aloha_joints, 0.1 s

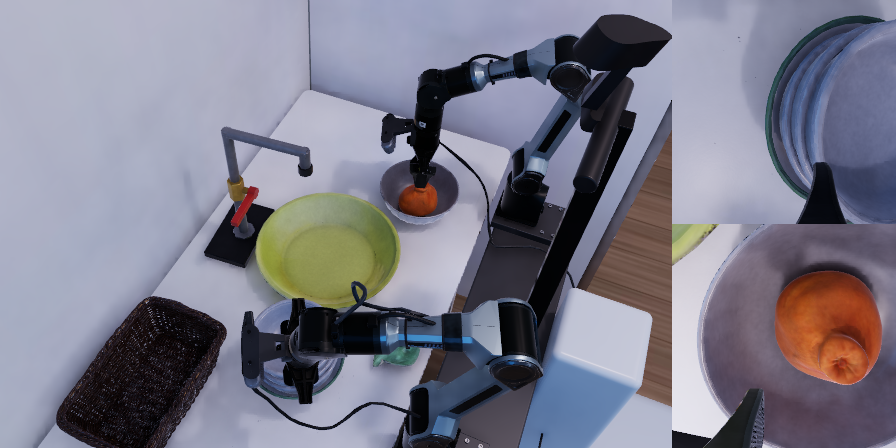R joints 15 79 -49 0 64 -2, 216 -245 137, -1 -1 -100, 31 -95 0, 99. L joints 20 65 -52 -19 67 -7, 236 324 207, 33 -20 -92, 48 -80 35, 50. Camera -46 754 1186, 27 -57 -78, -90 -43 0
[0.342, 1.132, -0.906, -0.327, 1.168, -0.117, 0.50, 0.265, 1.374, -0.858, -0.005, 1.125, -0.044, 0.99]

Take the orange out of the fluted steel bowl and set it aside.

[0.342, 1.132, -0.906, -0.327, 1.168, -0.117, 0.50, 0.274, 1.404, -0.809, -0.011, 1.051, -0.223, 1.00]
